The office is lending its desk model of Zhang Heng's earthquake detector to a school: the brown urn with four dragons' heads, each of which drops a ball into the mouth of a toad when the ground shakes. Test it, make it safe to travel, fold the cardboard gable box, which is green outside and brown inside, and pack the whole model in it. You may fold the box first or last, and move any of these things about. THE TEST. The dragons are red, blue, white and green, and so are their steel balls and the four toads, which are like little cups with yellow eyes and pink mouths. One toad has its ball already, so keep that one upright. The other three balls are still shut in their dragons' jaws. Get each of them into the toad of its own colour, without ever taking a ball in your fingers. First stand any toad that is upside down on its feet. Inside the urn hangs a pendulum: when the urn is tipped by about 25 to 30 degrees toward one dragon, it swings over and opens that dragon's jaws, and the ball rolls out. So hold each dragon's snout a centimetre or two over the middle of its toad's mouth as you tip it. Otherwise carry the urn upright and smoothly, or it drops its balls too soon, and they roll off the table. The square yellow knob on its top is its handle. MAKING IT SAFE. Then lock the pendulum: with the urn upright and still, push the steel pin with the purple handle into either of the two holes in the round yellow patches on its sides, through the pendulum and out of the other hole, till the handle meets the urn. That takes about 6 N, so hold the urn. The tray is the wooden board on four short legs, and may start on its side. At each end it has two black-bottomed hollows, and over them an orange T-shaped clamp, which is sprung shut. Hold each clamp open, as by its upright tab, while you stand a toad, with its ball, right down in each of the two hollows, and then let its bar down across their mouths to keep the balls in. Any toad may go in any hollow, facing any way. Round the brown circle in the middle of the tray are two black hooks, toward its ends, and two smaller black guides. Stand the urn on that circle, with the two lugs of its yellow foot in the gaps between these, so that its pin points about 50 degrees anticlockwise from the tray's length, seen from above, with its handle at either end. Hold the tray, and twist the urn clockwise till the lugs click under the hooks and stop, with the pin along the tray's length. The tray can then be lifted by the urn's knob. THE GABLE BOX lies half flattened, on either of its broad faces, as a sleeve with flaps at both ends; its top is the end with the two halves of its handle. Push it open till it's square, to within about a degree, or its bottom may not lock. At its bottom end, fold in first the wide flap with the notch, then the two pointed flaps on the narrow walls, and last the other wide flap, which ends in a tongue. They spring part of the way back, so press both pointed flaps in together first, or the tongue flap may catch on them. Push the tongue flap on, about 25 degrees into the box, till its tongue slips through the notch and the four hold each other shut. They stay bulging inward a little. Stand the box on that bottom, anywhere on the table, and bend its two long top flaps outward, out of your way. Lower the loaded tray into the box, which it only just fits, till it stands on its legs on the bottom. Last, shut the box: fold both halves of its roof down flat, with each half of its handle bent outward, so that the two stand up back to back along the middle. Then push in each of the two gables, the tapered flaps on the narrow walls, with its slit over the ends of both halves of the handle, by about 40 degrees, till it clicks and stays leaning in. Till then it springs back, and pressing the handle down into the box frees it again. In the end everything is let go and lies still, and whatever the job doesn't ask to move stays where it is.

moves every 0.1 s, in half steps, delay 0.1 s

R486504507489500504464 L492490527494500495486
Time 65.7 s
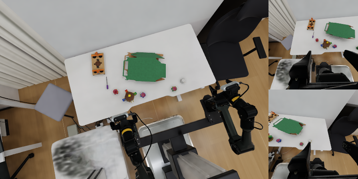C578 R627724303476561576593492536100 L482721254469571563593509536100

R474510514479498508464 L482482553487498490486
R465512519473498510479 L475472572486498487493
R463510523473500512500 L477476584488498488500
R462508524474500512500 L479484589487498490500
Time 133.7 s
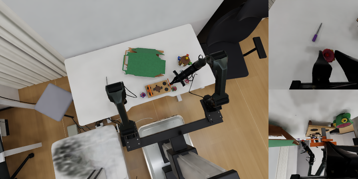C578 R571791322429558459549499413000 L460797307463580547581503559040

R504502502
R504502502
R504502502
hold
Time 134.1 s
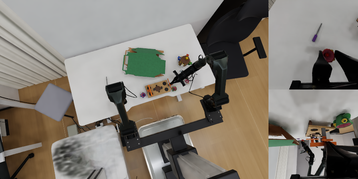C578 R571791322429558459549499413000 L460797307463580547581503559040

hold
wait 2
L524488505500516496500
L550478510499532493500
L572470511497544492500
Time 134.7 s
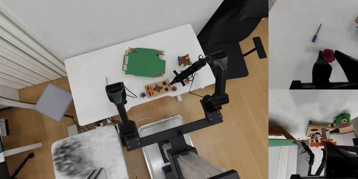C578 R572791322429558459549499413000 L461795308465580549582502557040

L581472511495550491500
L583472507494552493500
L581472506494552493500
L581472506495554496500
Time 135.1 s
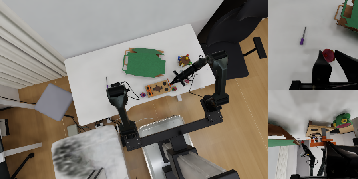C578 R572791322429558459549499413000 L472789311482581556594498533040

L579472506496554498500
L580474504498552499500
L580474504500552500500
L580474504499552502500
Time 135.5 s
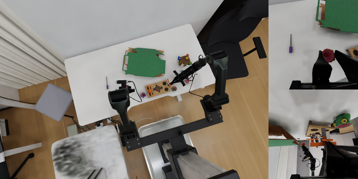C578 R572791322429558459549499413000 L484784314500580560600497505040

L580476504499552502500
L579478506501550503500
L577478514503550503500
L578480516503550503500
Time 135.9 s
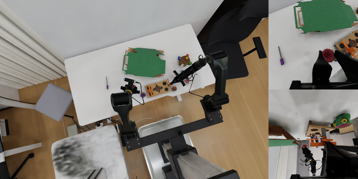C578 R572791322429558459549499413000 L497779315516580558597498475040

L580484517502550505500
L583490516502548505500
L585496517502548505500
L557500511500532504500
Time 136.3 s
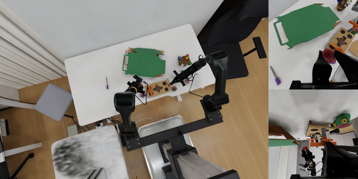C578 R572791322429558459549499413000 L511776318531579553586501448040

L556510508498530504500
L562520509497532505500
L555520510496528505500
L559524510496530505500
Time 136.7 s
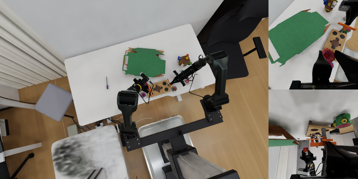C578 R572791322429558459549499413000 L522776320540578548574503433040

L566530510496532505500
L564530510497530505500
L566532509497530505500
L569538512497530505500
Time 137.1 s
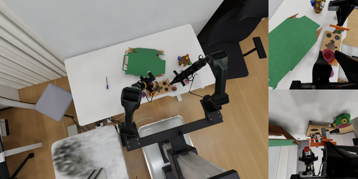C578 R572791322429558459549499413000 L534779322548578540560504420040

L573540514497530505500
L576542513497530505500
L576542513497528505500
L570542515499524506500
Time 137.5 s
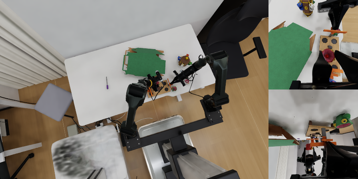C578 R572791322429558459549499413000 L547784324554579530545504411040

L551534513500518504500
L541532512500514504500
L534532511500510504500
L533530511500508504500
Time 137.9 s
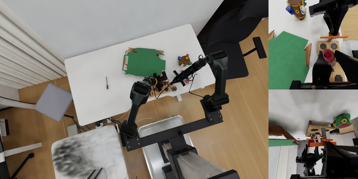C578 R572791322429558459549499413000 L557788326556579524534505406040

L528528511500506504500
L522524510
L515522511500502504500
L513520510
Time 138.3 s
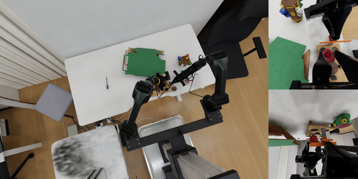C578 R572791322429558459549499413000 L562791327557579522529505405039

L511520509501502503500
L511520509
L511520509501502503500
L507516508
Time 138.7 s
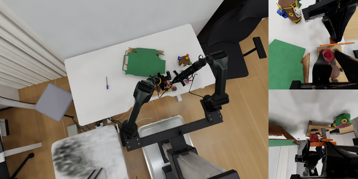C578 R572791322429558459549499413000 L565792327557579521528505404039

L503512508
L499510506
L497510505
L497510505
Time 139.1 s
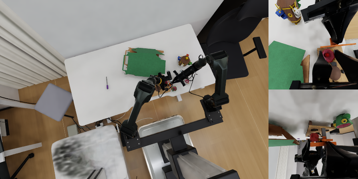C578 R572791322429558459549499413000 L566793328558579520527505404039

L497510505
L497508505
L498506504
L498504504
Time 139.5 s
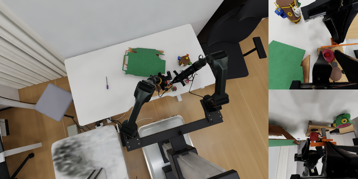C578 R572791322429558459549499413000 L566794328557580520527505404039

hold
hold
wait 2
L502506496501500498500
L505510494501498494500
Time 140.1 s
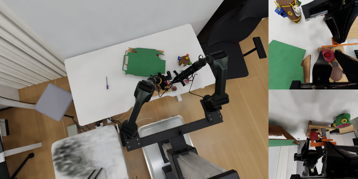C578 R572791322429558459549499413000 L565794328557580521528505404039

L505510494501498494500
L504508491
L503504488
L502506490
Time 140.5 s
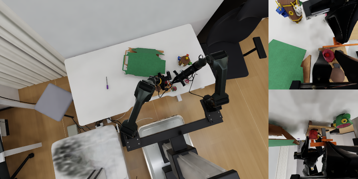C578 R572791322429558459549499413000 L566796329557579523529506405039

L503510488
L502512490
L502512490
L502510492
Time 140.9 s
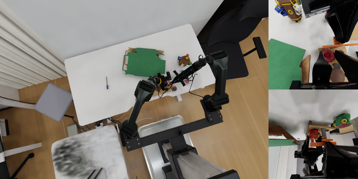C578 R572791322429558459549499413000 L566796329558578523529506405039

L500510491
L500510491
L500510491
L500510491
L500510491
L500510491
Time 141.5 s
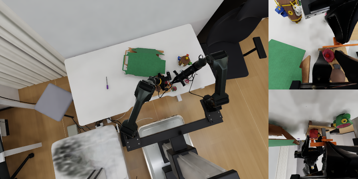C578 R572791322429558459549499413000 L566796329558578523529506405039

L499510493
L497510492
L497508492
L497508492
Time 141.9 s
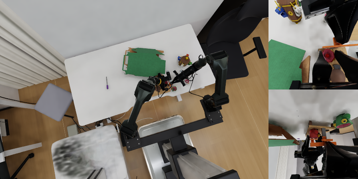C578 R572791322429558459549499413000 L566796329559577523529506405039

L497506492
L498502490
L496500489
L496496489
L496498489
L496498489
L496502489
L496506489
L496510489
L496514489
L496514489
L496514489
L494514489
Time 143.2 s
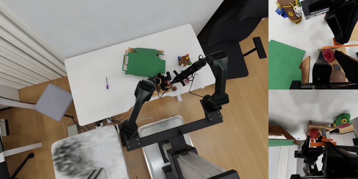C578 R572791322429558459549499413000 L566796329560577523529506405039

L494514489
L494514489
L494514489
L494514489
L494514489
L494510489
L492504488
L492502488
L492498488
L492498488
L492498490
L492502490
